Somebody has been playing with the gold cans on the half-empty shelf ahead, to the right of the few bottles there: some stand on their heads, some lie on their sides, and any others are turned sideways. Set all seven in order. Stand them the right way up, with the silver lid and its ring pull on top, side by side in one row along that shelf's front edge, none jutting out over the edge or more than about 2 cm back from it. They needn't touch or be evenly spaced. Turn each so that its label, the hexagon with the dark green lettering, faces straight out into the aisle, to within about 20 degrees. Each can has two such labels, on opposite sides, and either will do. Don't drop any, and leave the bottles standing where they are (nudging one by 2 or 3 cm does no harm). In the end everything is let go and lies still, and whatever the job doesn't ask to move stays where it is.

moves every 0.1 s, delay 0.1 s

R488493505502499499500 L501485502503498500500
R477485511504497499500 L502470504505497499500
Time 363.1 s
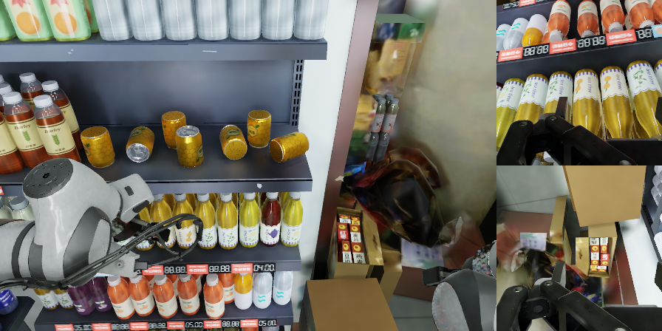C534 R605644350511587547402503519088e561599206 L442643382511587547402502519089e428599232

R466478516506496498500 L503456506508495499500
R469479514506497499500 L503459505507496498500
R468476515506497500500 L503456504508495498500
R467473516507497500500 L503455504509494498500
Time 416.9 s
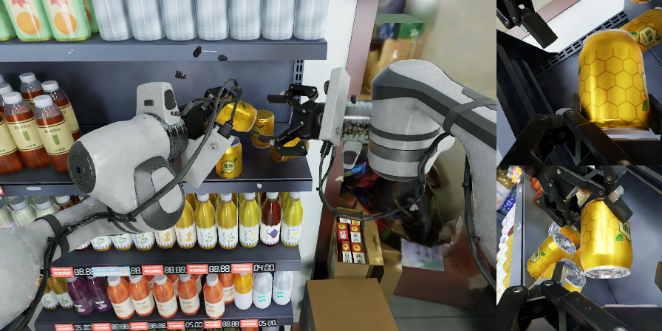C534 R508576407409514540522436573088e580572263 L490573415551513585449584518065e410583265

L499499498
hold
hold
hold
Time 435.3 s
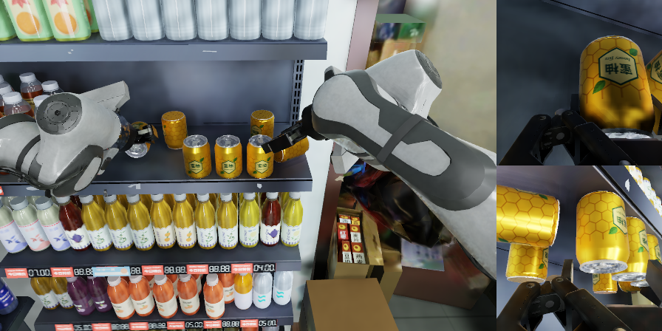C534 R516595411441564548437500423074e578572264 L430609435503562578596477515067e398586272

hold
hold
hold
hold
R504502501503495497514 L490497490499497496490
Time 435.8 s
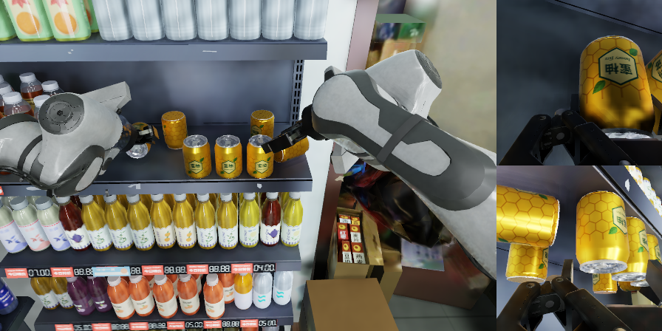C534 R516595411441564548437500423074e578572264 L430609435502563578596477516067e398586272

R509503502505490493514 L479494479497493493490
R511504503505488492511 L475492474496492492490
R514506504506485491500 L469490467495489490490
R515506507507482489500 L468490464494488488490
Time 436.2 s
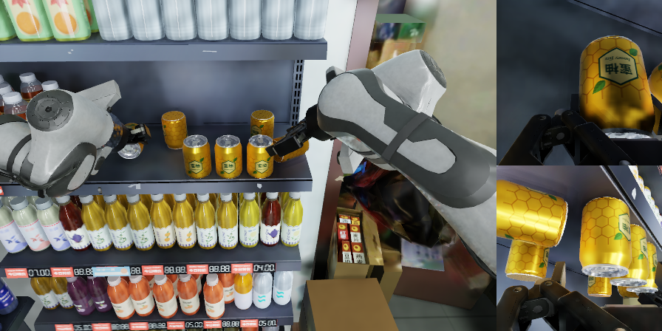C534 R519595411440565547443507418088e578572264 L425608431501564577594473522067e398587269

R510504508506485491500 L476493470495491490490
R511505510507484491500 L478494473494490489490
R512505511508482491500 L479495475493488488490
R515506513510479490500 L478495477491486487490
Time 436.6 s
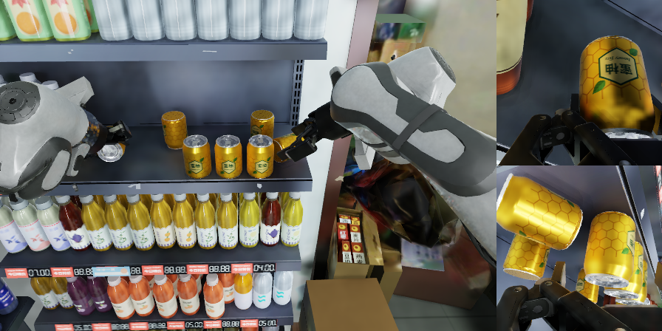C534 R524597412439567543458519411088e579572267 L416605423500568573588465533067e397591262

R518506515511478489500 L477493479491485487490
R518506518512477489500 L483493486493473475490
R518506519512477489500 L490494492495460464490
R517505522512477488500 L496497496496450455490
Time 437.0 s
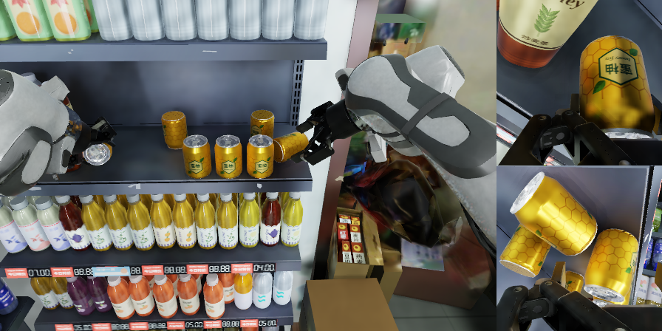C534 R530599414437568538481534408088e578573271 L411604417500573569572452550067e399591258

R517504524512478488500 L498499500496445452490
R516503527511478487500 L498500503497442450490
R516502529511478486500 L498500506498441450490
R516501533510478485500 L498501506498441449490
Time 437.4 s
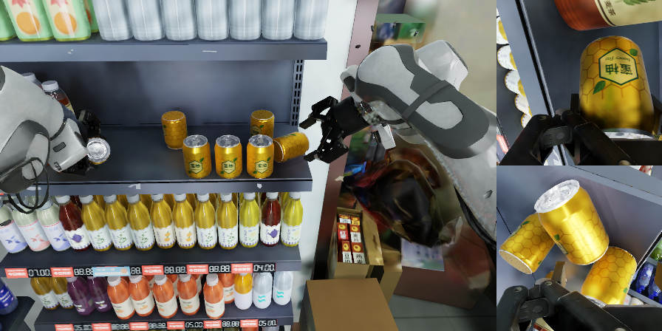C534 R535600419437570533506547412088e577573279 L411604415500574567508433574067e407588256

R516501535509478485500 L498502505498441448490
R517501537508478484500 L498501505499441448490
R518501539507479484500 L497501504499441449490
R514501532505485488500 L497500503500457463490
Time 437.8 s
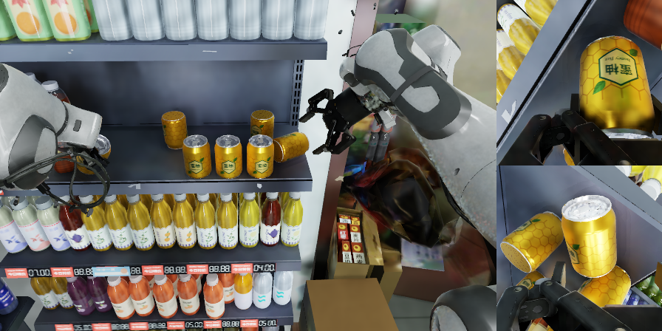C534 R538600426441576528532554422088e573576290 L411604415500575567436449557067e418584256

R510502524502491492500 L498500503500457463490
R507502516500496496500 L499499503500454458490
R506501509 L492498499498459464490
R506499506 L486497497495469475490
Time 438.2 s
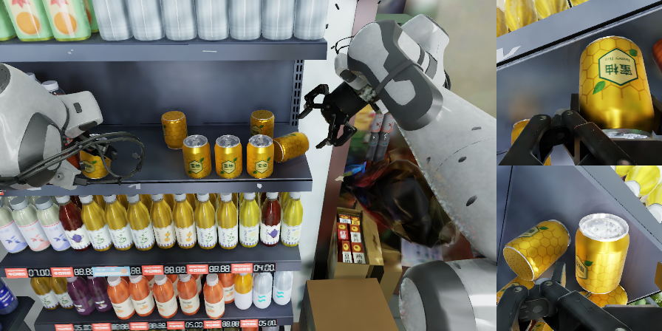C534 R540601432444579525544554428088e571580299 L411604416499575566404481520067e425582257

R506500504 L485496497495480485490
R505500504 L489496502496488491490
R503502504 L494496507497493494490
R500502503 L498498510498495496490
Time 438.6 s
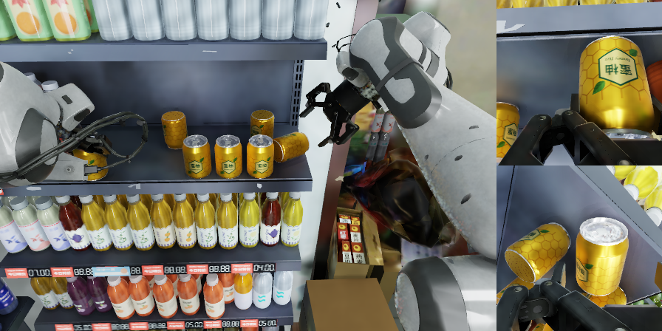C534 R541600433444580524545553428088e571581301 L408605415498576564400497501067e429580258

R499501501 L498499510498496496490
R498500500 L498500509498497497490
R498499498 L498501507499497497490
R499499498 L498502506499498497490
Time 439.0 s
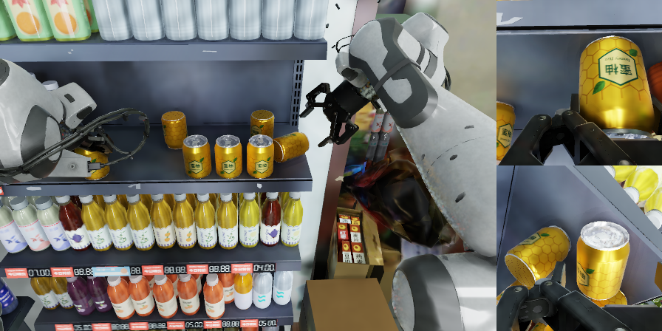C534 R541601434445580524545553428088e571581303 L407606417498578563400498499067e429579261

R500499498 L498500505500498497490
R500499498 L498500504500498497490
R500499498 L498500503500498498490
R500499498 L498500503500498498490
R500499498 L498500503500498498490
R500499498 L498500503500498498490
R500499498 L498500503
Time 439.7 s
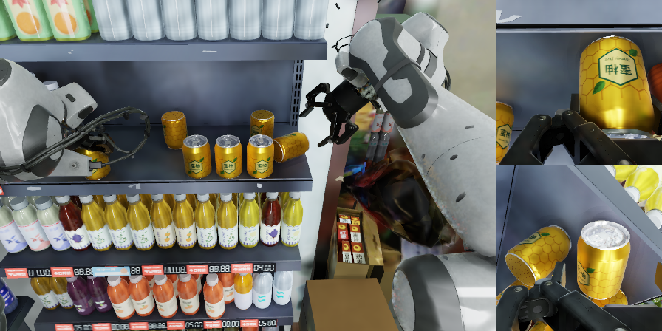C534 R541601434444580524545553428088e571581303 L407606418498578563400499499067e429579262

L499500503
L500500502
L501499501
R500502499 L502499501
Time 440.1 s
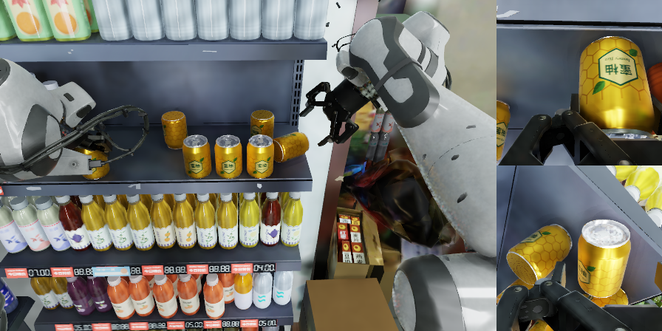C534 R541600433444579524544553428088e571581302 L407606419498578563400500497067e429579262

R500502499
R500502499
R500502499
R500502499
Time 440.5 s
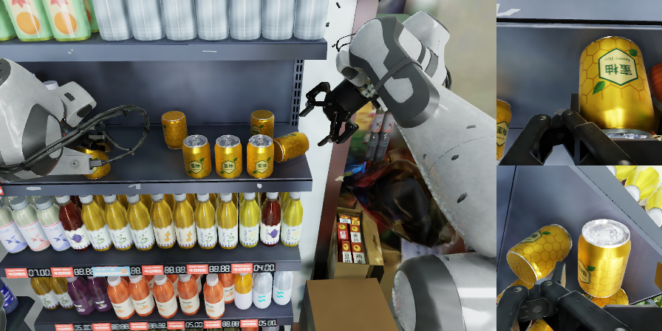C534 R541600433444579524544553428088e571581302 L407606419499578563400500497067e429578263

hold
hold
hold
hold
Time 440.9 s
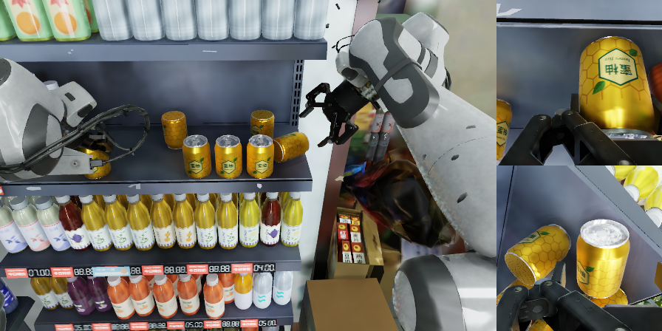C534 R541601433444580524544553427088e571581302 L407606419499578563400500497067e428578263

hold
hold
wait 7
R492512505 L500500498500500500514
R483524508 L500500498500500500508
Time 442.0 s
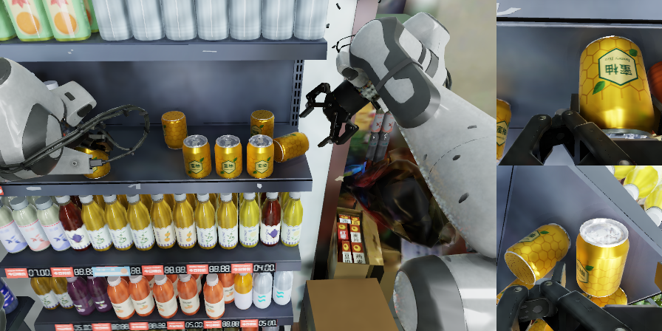C534 R541601433444579524544553427088e571581302 L407606419498578563400500497067e428578263

R480529508 L500500498500500500508
R478531508 L500496494
R480529508 L501494490
R487522506 L501486482
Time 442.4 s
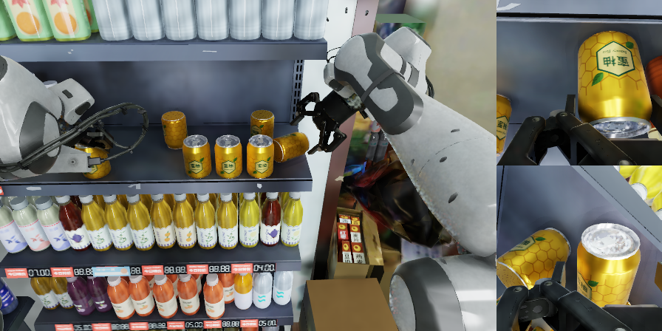C534 R535609435444580524544553427088e570581302 L407604419498577564400500497075e428579262

R492515505 L501479476
R497508503 L501483479
R500504502 L501484479
R500502502 L500487481
